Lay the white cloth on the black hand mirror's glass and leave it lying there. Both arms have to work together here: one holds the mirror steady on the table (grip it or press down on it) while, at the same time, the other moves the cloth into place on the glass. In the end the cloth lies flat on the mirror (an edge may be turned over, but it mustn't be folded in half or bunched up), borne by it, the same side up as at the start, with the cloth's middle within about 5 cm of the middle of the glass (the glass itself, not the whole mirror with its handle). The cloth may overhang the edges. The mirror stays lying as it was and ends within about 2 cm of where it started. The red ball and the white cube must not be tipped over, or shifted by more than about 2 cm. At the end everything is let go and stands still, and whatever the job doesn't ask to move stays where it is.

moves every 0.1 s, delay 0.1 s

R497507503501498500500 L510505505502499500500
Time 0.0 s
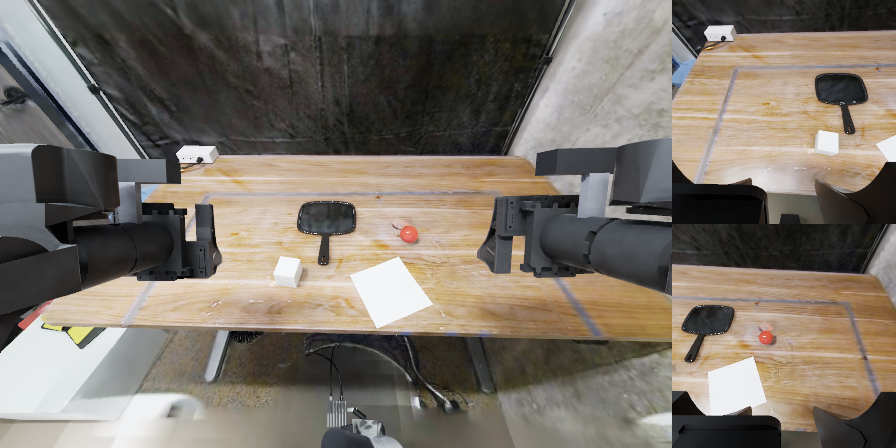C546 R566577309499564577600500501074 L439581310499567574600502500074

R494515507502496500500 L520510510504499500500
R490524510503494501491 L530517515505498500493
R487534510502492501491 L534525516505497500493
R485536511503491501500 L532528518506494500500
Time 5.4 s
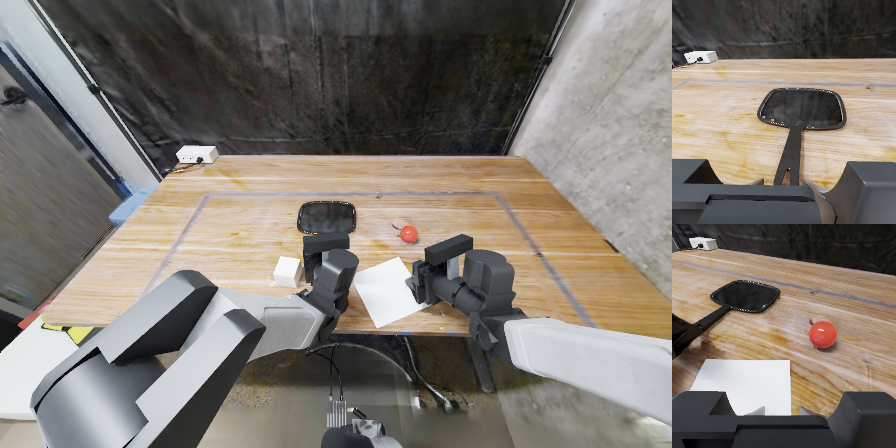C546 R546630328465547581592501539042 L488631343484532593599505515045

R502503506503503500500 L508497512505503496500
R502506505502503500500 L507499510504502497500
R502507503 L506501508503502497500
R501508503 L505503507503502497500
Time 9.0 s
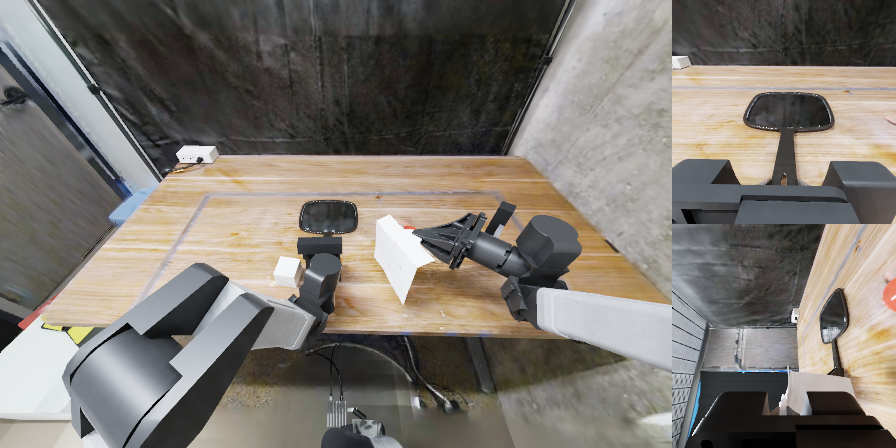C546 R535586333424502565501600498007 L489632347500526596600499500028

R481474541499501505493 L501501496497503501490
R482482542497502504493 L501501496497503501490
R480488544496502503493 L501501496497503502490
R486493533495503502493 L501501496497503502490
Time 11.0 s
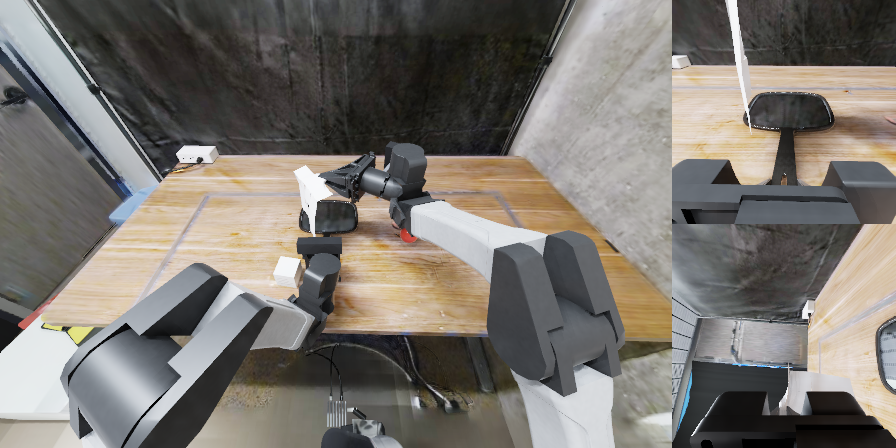C546 R487580367418504558508600505007 L489632347501527596600499500028

R464510512500503494493 L502501497497503501490
R473509510500503495493 L502501497497503501490
R471510507500502495493 L502501497497503501490
R474510506500502495493 L502501497497503501490
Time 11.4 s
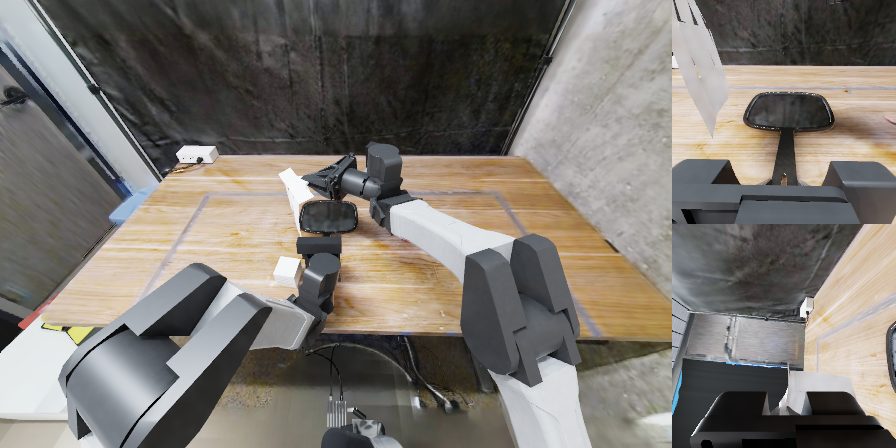C546 R476583368418506557512599507007 L489632347501527596600500499028

R475509508500503495493 L502502497498502501490
R480508508499503495493 L503503497
R482507506499503496493 L502503498
R488505506499503497493 L501503498
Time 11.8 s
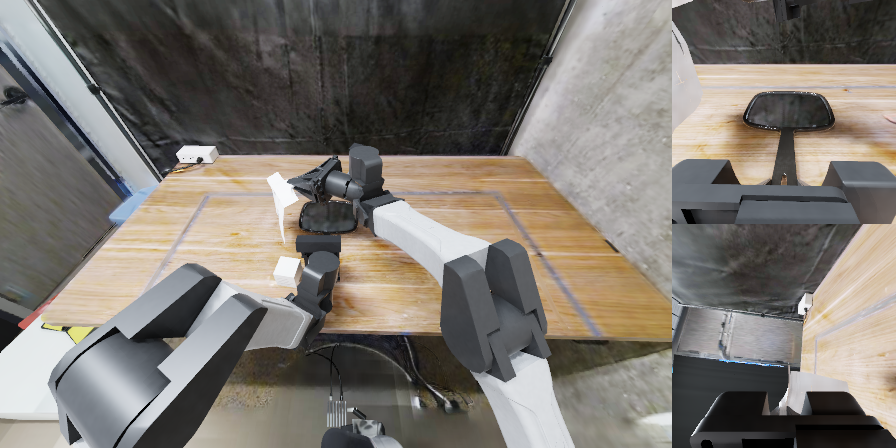C546 R469585369418507557515599509007 L489632347502528596600500498028

R492505506499503497493 L501503498
R493505506499503497493 L502502498
R493504506499503497493 L501502498
R492503505499503498493 L501503498
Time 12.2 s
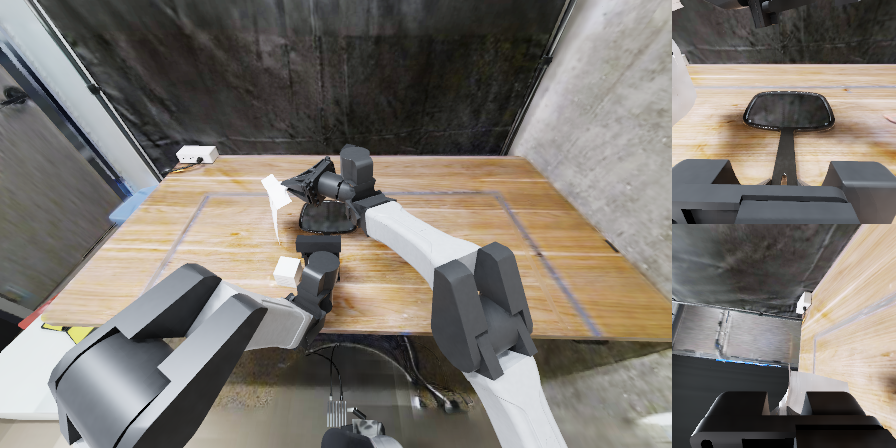C546 R466586370418509557517598509007 L489632347502528596600500498028

R491503504499502498493 L501503498
R491503504 L501502498
R493503505 L501502499
R497503505499502498493 L500502499
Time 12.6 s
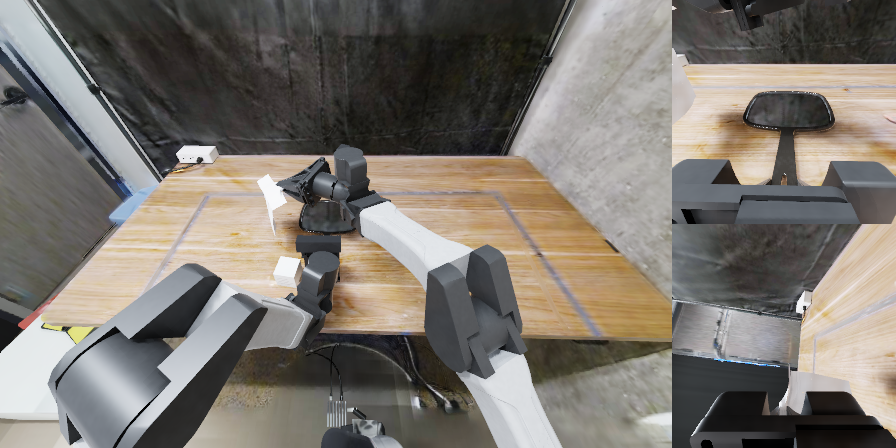C546 R463587370418509557517598510007 L489632347502528596600500498028

R499502504499502498493 L501502499
R501501504499502498493 L501502498
R501500504 L501502498
R501500504 L501502498
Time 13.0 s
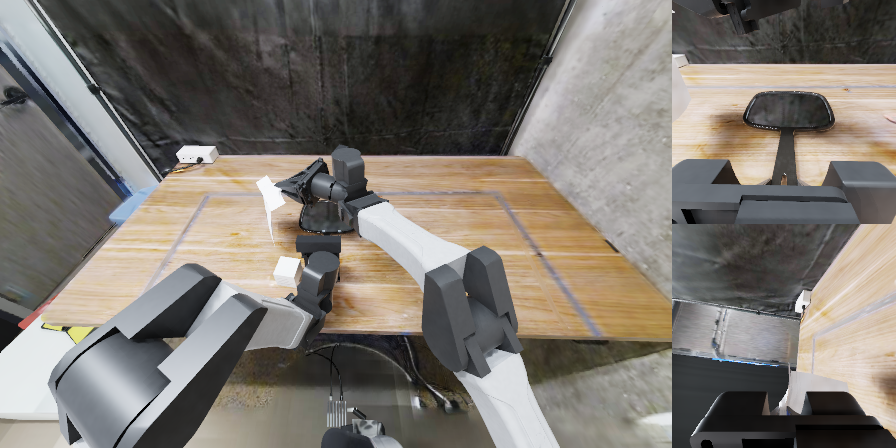C546 R462587370418510557518598509007 L489632347502528596600500498028

R501499504 L501502499
R501499505 L501502499
R501499504 L501502499
R500499504 L501502498
